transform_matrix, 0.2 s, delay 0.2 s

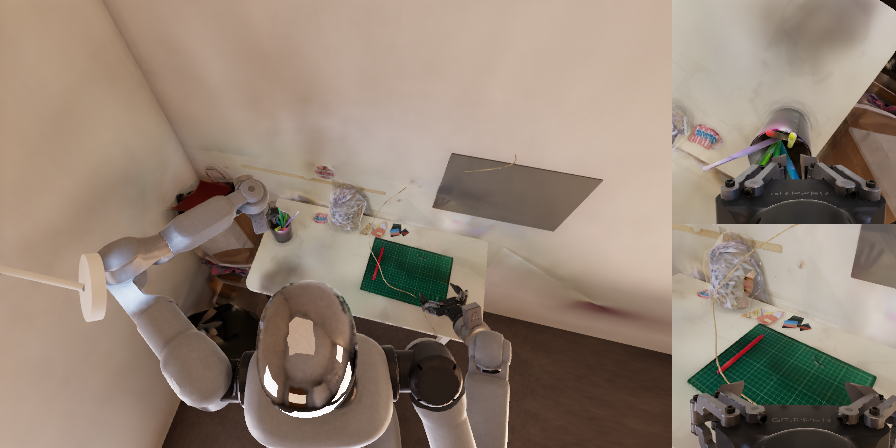R 297 -347 163, 79 21 -58, 25 -97 -1, 102. L 559 175 162, 26 -6 -96, -23 97 -12, 15. Camera -121 -45 1330, 50 0 -87, -4 -100 -2
right matrix: 0.561 0.255 0.788 0.297 0.142 -0.967 0.211 -0.347 0.816 -0.007 -0.578 0.163; gripper: 0.102
left matrix: -0.938 -0.229 0.260 0.559 -0.252 0.966 -0.058 0.175 -0.238 -0.120 -0.964 0.162; gripper: 0.015

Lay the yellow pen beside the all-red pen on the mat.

left matrix: -0.969 -0.137 0.207 0.553 -0.146 0.989 -0.027 0.172 -0.201 -0.057 -0.978 0.145; gripper: 0.016
